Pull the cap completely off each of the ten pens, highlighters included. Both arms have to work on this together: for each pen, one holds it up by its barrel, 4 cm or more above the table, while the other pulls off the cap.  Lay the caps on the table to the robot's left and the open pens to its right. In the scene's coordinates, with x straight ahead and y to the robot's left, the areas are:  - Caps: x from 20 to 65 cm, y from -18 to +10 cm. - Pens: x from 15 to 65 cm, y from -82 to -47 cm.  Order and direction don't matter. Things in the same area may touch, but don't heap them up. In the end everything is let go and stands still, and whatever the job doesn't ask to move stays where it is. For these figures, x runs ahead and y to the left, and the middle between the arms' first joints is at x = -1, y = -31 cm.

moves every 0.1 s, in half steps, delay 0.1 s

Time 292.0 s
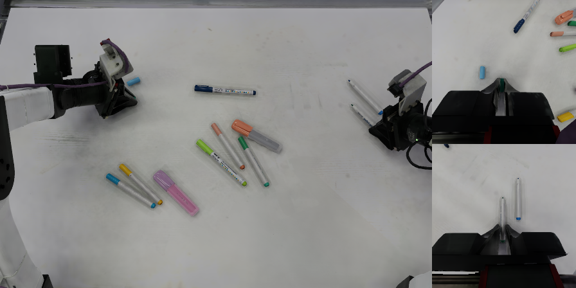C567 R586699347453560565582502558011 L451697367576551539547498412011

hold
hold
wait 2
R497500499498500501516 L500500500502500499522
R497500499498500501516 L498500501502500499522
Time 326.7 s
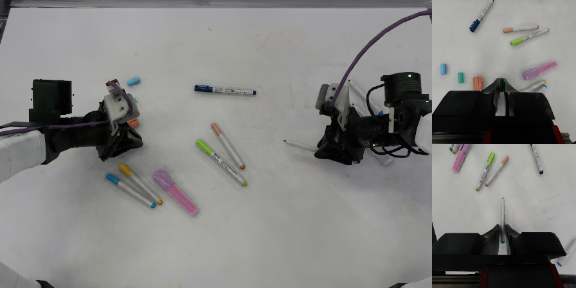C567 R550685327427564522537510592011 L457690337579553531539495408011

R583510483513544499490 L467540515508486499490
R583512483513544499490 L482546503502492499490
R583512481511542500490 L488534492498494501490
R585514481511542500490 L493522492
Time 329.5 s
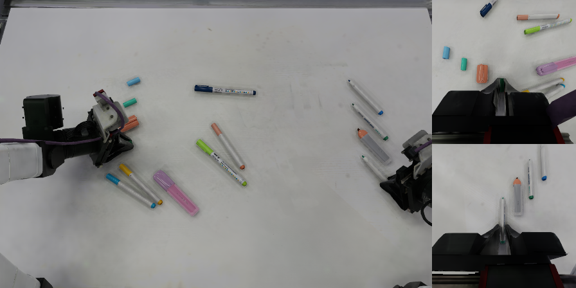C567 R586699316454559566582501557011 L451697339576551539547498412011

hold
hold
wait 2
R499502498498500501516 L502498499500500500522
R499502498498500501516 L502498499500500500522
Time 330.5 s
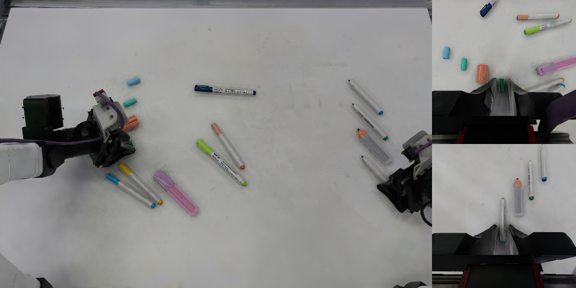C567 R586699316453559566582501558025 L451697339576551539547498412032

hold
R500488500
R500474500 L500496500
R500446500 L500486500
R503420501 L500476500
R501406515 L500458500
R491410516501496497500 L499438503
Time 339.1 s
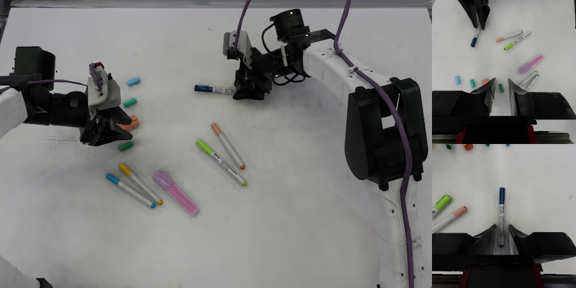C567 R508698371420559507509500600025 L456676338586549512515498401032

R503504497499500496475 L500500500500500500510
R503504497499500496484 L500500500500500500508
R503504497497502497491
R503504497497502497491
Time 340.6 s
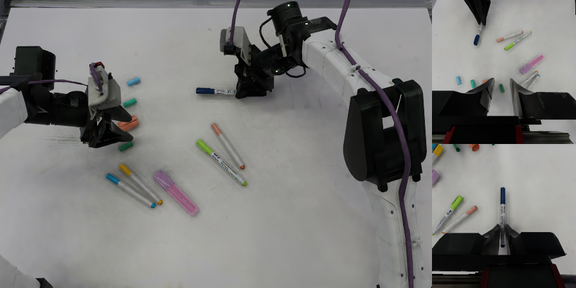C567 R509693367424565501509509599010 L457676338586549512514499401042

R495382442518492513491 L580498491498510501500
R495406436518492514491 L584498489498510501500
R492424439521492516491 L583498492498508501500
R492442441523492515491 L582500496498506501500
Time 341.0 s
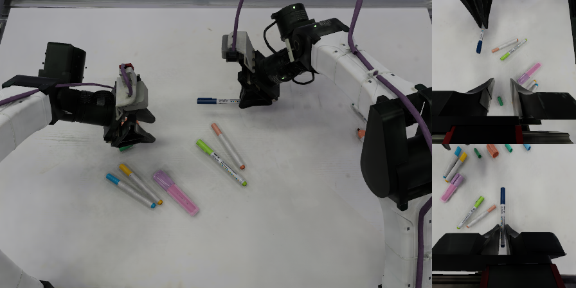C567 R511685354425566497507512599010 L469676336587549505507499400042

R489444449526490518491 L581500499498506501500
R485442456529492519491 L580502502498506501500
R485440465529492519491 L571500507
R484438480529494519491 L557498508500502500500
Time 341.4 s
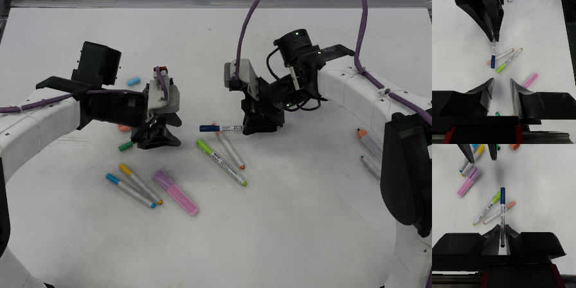C567 R512686341426567494504514599010 L480676335587550500501498400042

R481438496529496519491 L546500508
R483440506526498518491 L538502511
R485444510524498519491 L533504509
R484444515524498517491 L531504509
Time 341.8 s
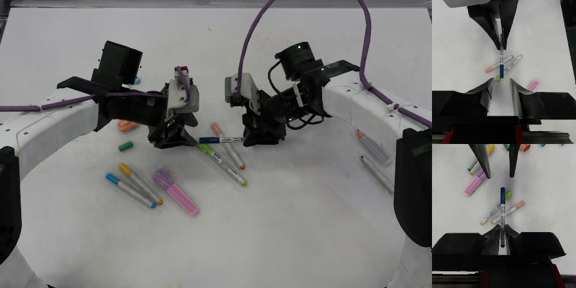C567 R512686334425566494502511599010 L489677335587550498499497400042

R485446516522498517491 L527502509
R484444519521498516491 L519500510
R484446521521500516491 L516498509
R485444523519500516491 L518500508
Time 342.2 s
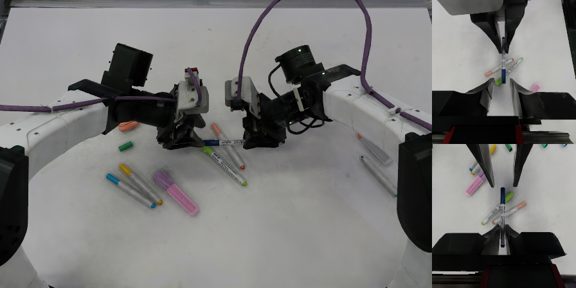C567 R511686332425566494501510600010 L492678335586550498499497400042

R488446524519500516491 L522500507
R487446527519500516491 L522502507
R487446527519500516491 L515500507
R488448524518500514491 L510496509
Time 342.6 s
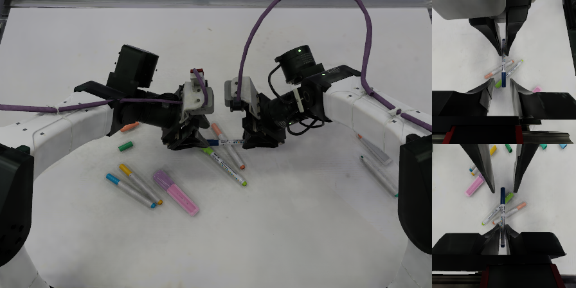C567 R511684333424565496501508600010 L495679335586550498499497400042

R491460516513500512491 L505494509
R493478509505498509491 L505494509
R494496502 L505496507
R498506501 L505496507
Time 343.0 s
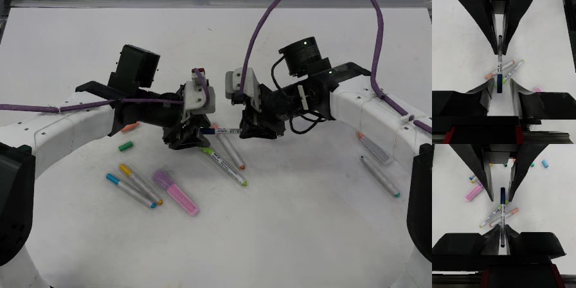C567 R509678335421561500500500600010 L495679335586550498500497400042

R501508502 L504496505
R501508502 L503498503
R503508503
R503508503
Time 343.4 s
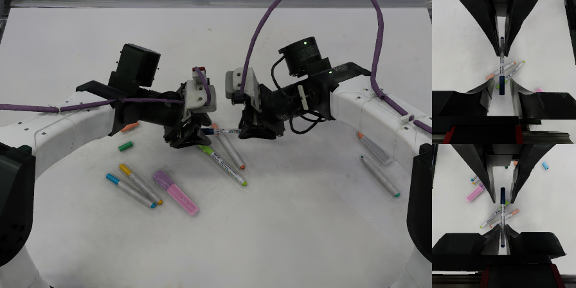C567 R509678335420560499500500600010 L495678336587550499500498400042

R503508503
R503506503
R501502502
hold
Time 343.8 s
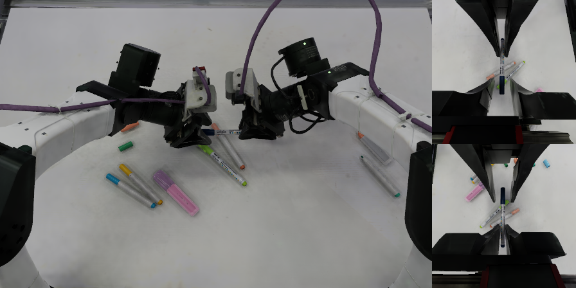C567 R509679335420561499500502600010 L496678336587550499500498400042

hold
hold
hold
hold
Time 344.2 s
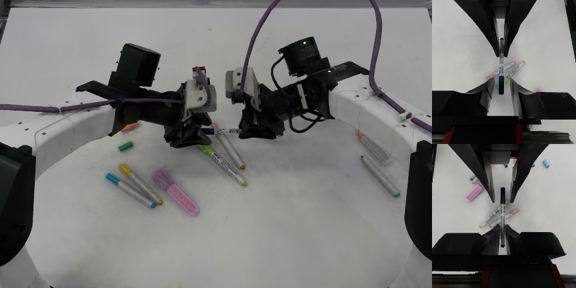C567 R509679335420561499500501600010 L496678336587550499500498400042

hold
hold
L500500500500500500460
L500500500500500500460
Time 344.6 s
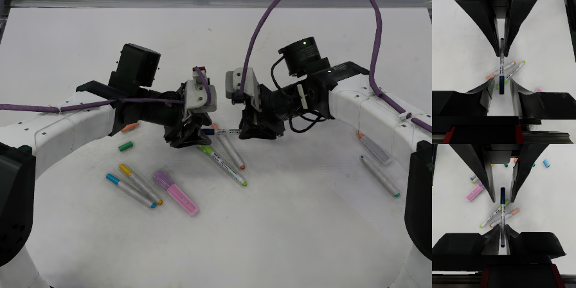C567 R509679335421561499500502600010 L496678336587550499500498400036

L500500500500500500470
L500500500500500500489
L500500500500500500489
L500500500500500500489
R513504499497502499492 L489504500499498503490
R526508501496504495492 L477510500497498503490
R549516499490508491492 L451518500493494509490
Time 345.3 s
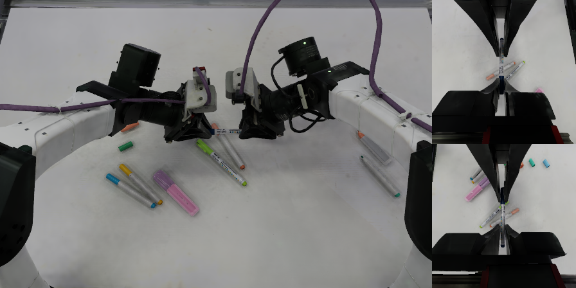C567 R509679335421561499500501600010 L496678336587550499500498400012

R575526499484512487492 L432526496486492514490
R598528499481514484492 L406530495482490515490
R620532501480516482492 L380534499479488519490
R638534507483518479492 L358536503479482519490
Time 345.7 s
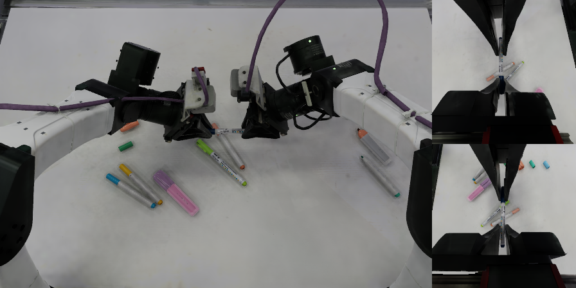C567 R514678335420560498501505600010 L493678336586550498500498400012

R614524508489514487492 L379520497485490512490
R580520519495516493492 L413512501493492505490
R561520537499522498492 L425508516496488501490
R557524555502530499492 L430504535501482497490
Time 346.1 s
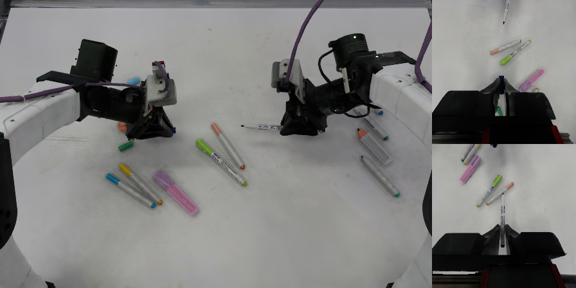C567 R531681338424565504512509599010 L474682339583556504510492401012

R559528572504536500492 L428506547501478497490
R557528577504542500492 L433508554502476495490
R557528581504544500492 L434508562505476496490
R557528581504546500492 L435504565507474495490
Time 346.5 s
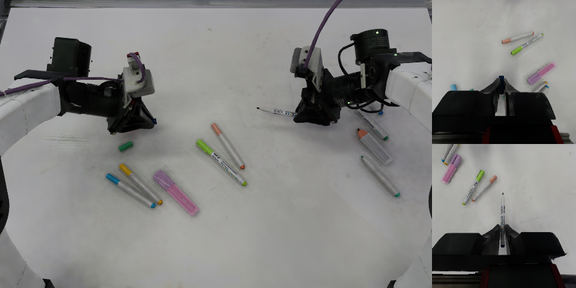C567 R540683348425564517528507596010 L464684346582556513521492402012

R559532580504546500492 L434502568507472495490
R560532580504546500492 L432502569507472495490
R563532581505548502492 L430502569505470496490
R563530581507548502492 L429504572506470498490
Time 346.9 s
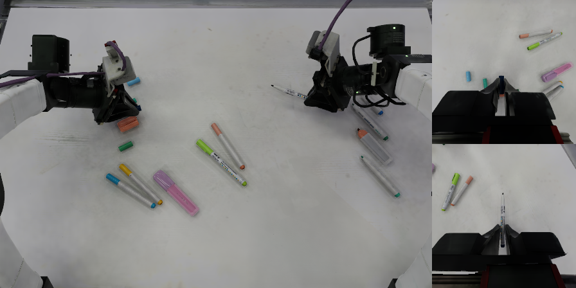C567 R547685359429562533546504589010 L455686355580554525533495406012

R564530583507548502492 L428504570506470498490
R562536579506544500492 L428504570506470498490
R559540576506542500492 L428504570506470498490
R544528560506532500492 L446500550506478498490
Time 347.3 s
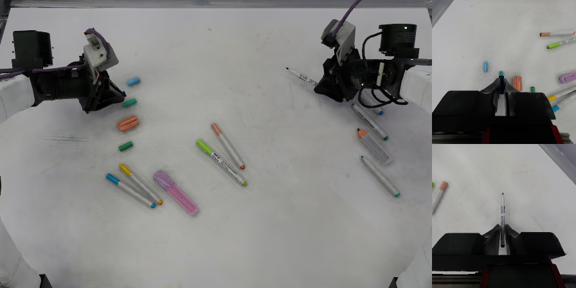C567 R555689369436561547562504579010 L445688365576553537546496411012

R534528551508522499492 L451504546506480498490
R527524543510514498491 L457508540506484498490
R524528540509510496491 L457512540504484499490
R523526532507510497491 L461520532502488499490
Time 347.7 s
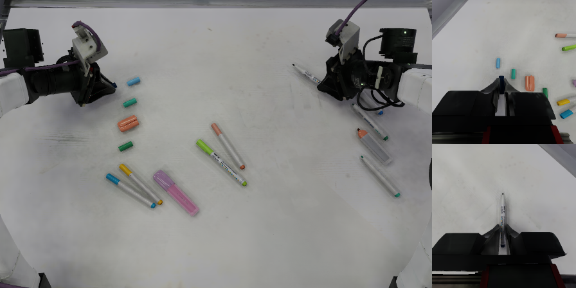C567 R558695373440560552568504573010 L439690371573552544553497415012

R518516525506508498491 L468520523503492501490
R517506523507508497491 L477518517504494500490
R515502522507508497491 L480514514
R514504520507508497491 L480512514
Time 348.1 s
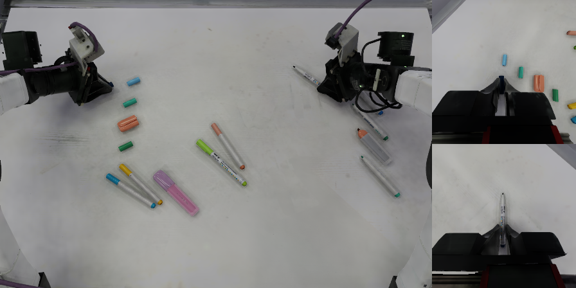C567 R559698375440561553568504573010 L437694374572552546555497417012

R515506518506508498491 L480510510
R515506516506508498491 L481514507
R514506514504508499491 L481512507
R514506514504508499491 L483510506
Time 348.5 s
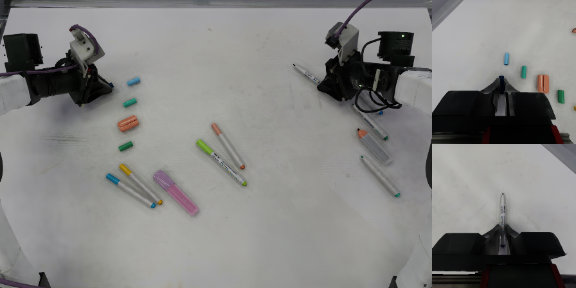C567 R559698375441560554569503573010 L436696375572552547556498417012

R513506512504506499491 L484506504
R512506510502506499491 L484502504
R508504505 L485500501
R503502503 L485500501
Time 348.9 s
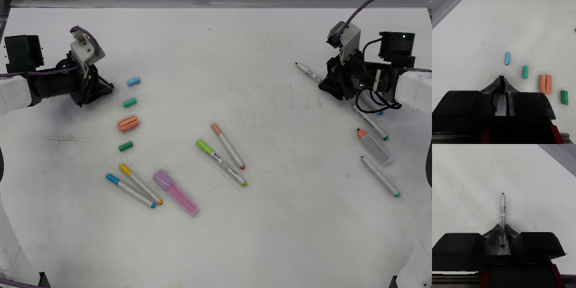C567 R561699377442559556570501571010 L436697375572551547556498417012

L485500501
L487502501
R499502496 L491502499
R499502496
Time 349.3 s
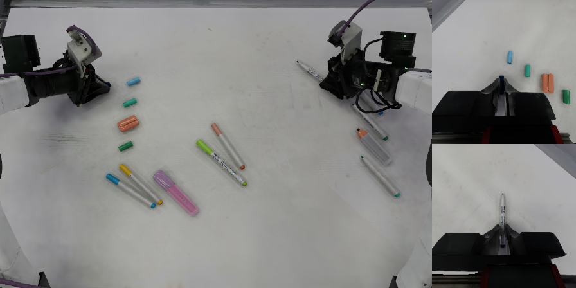C567 R561699377443559557571501570010 L434697376571551549557499418012

L503502497
L503502497
L503502497
L503502497
L503502497
L503502497
L503502497
L503502497
L503502497
R499502496500498500516 L501502497497500499522
R499502496500498500516 L501502497497500499522
R499502496500500500514 L503502497497502499520
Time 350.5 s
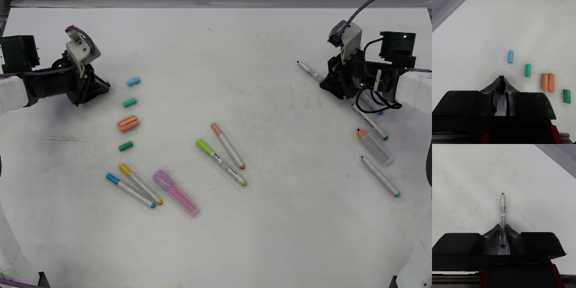C567 R561699377443559557571501570010 L434697376571551549557499418012

R499502496
hold
hold
hold
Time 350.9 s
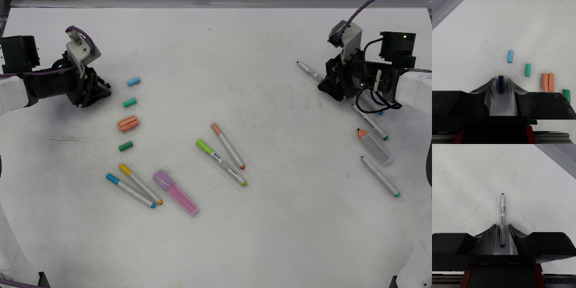C567 R561699377443559557571501570024 L434697376571551548557498418033

R499488496 L503496501
R499476496 L501494502
R499448496 L501486502
R499422496 L501476502
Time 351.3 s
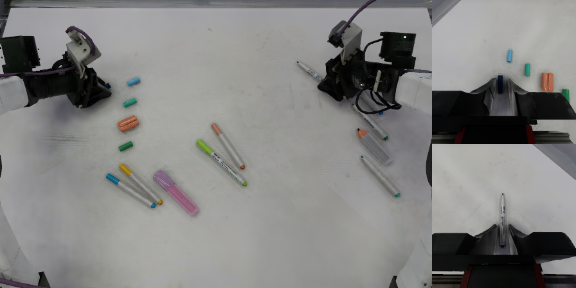C567 R561699377443559557571501570024 L434697375571552548557497418033

R493402494 L501456504
R489382500 L500436506
R472384494510504498500 L502412506507502502500
R457398482510508498500 L503388507511502502500
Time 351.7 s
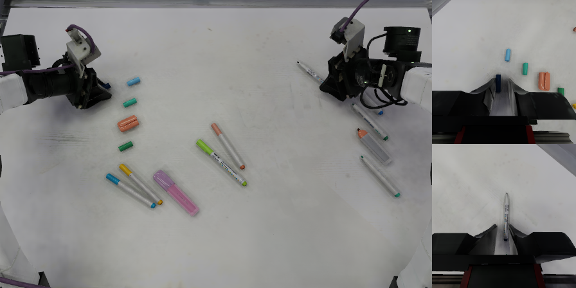C567 R561692374443561554571504570024 L434697374571553545557493418033

R438422468506510498500 L517380494515510501500
R427448455504512499500 L531386480515518501500
R431464460504514499500 L544408459513528501500
R437468464508518499500 L556426444510534498500
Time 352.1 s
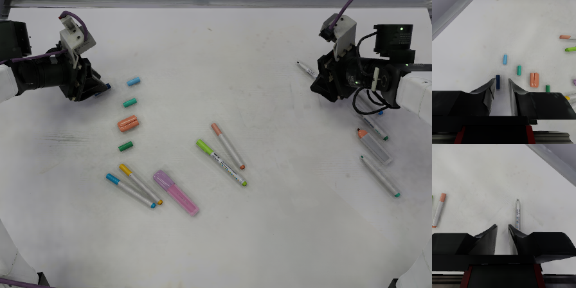C567 R551685367444562554572504570024 L435687372572553544555494417033

R440464472510518498500 L567440434510538498500
R439460474515520499500 L570446431511540496500
R438456477515520501500 L570454426511540496500
R438458477515520501500 L570464420509540496500
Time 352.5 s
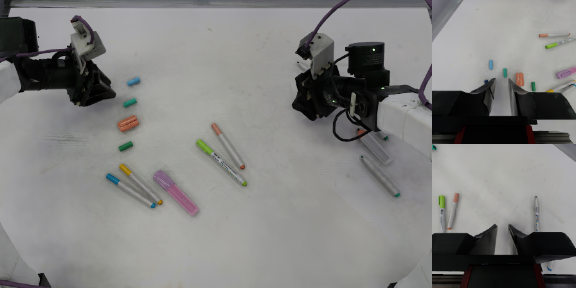C567 R541686357447565555574505567024 L443682365578553533541495409033

R438458477515520501500 L569474416507538495500
R438460477515522501500 L569476416507538495500
R437462475514522503500 L569472416509536495500
R438462477514522503500 L567470419508534493500
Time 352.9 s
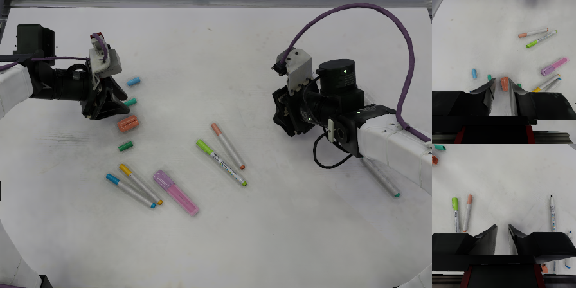C567 R530686348450566557577503564024 L452682354583553518525495403033

R438462477514522503500 L567466419508530493500
R438462477514522503500 L566462421508526493500
R437468475515522505500 L555464432506520493500
R443472479515522505500 L544464447506516493500
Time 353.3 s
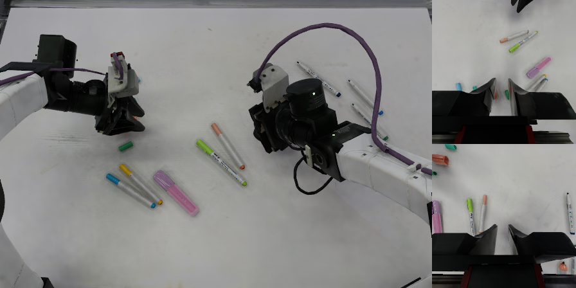C567 R520687340453566559579502561024 L462681343585552507511495401033

R461472493513520506500 L528470466506510493500
R468474501514520508500 L515476477506506493500
R474474506515518507500 L511478483504504494500
R474480504514516508500 L508476488506504493500
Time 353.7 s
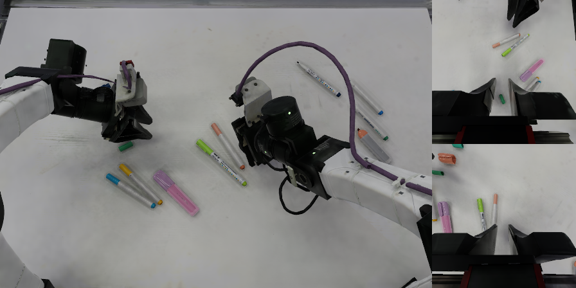C567 R513688335456567560581501558024 L465679339585552503507495400033

R468480501513512506500 L509474490507504495500
R475478507514512508500 L509474490507504495500
R483478513513512506500 L509476490507502495500
R485482512511510506500 L506486493
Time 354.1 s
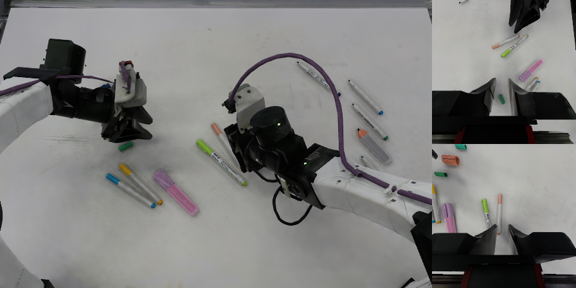C567 R510689332457565563583501556024 L465678338586551504506497400033

R483484511510510505500 L503496497
R479486508508508505500 L501504504
R478490504508508505500 L500504504
R483492506508508503500 L500506504
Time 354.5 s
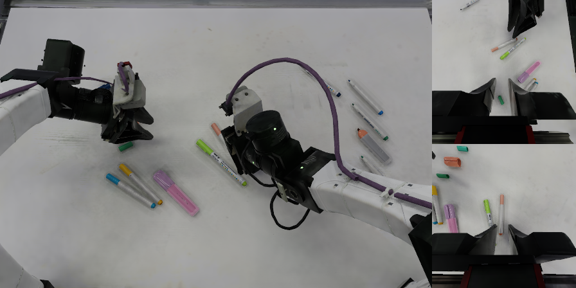C567 R508688331458564564584500555024 L466676337587550504505498400033

R489492511508508503500 L499506503
R490488514508508503500 L499506503
R493486515508508503500 L500506500
R493486515508508503500 L500506500
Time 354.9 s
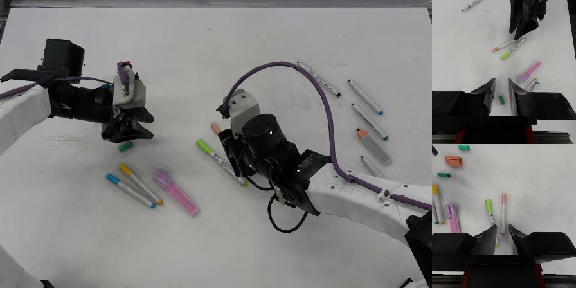C567 R507689330458564564584500554024 L466676338587549504505500400033

R493486515508508503500 L500506500
R492486514508506503500 L499506498
R494488511506504504500 L499506498
R495488508505502502500 L499506498
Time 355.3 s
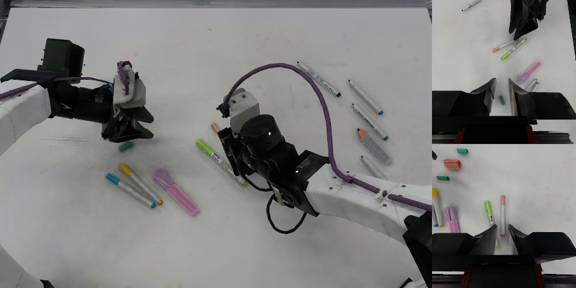C567 R507689331459563566585500552024 L466676338587549504505499400033

R496492506 L498504501
R497494503 L498504501
R496496501
R496496501
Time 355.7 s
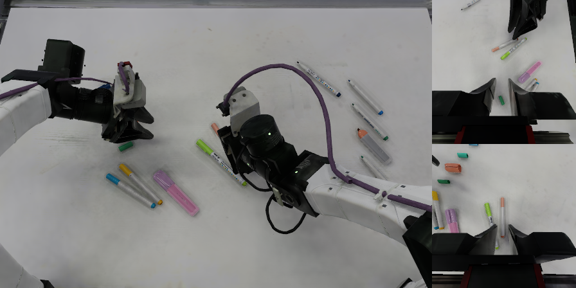C567 R507688332460562568586500551024 L466676338587549504505499400033

R496496501
R496496501
R497496503
R497496503
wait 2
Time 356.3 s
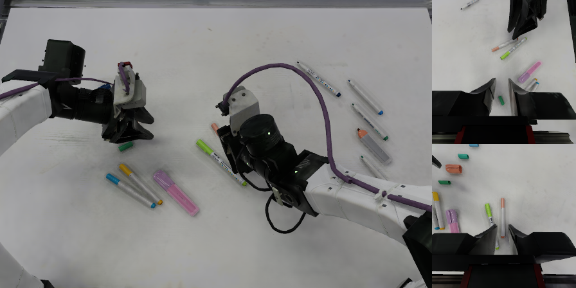C567 R506688332460561568586500551024 L466676338587549504505498400033

hold
hold
hold
R498510501
R496518506
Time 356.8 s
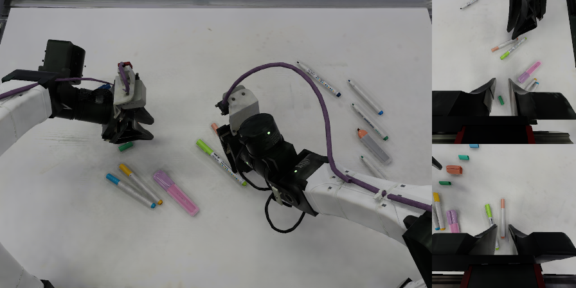C567 R506687333460561568586500551024 L466676337587549504505498400033

R495532508
R491536510
R490528512503498503500
R493522509504498505500
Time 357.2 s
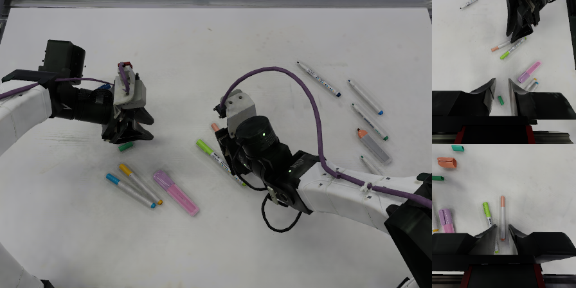C567 R506692333461563567586499551024 L466677337587550504505498400033

R494516507504498505500
R497516503504498505500
R502520499
R505522496
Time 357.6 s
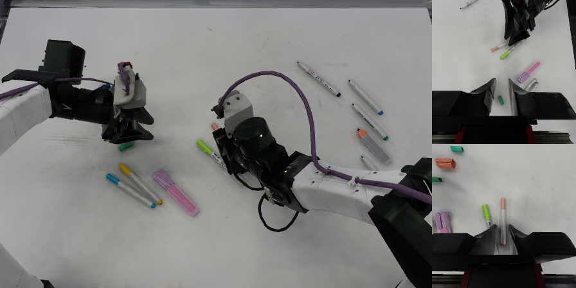C567 R504695335460561568586500551024 L466676337587549504505498400033

R508526493
R511530489
R512528487
R512524487
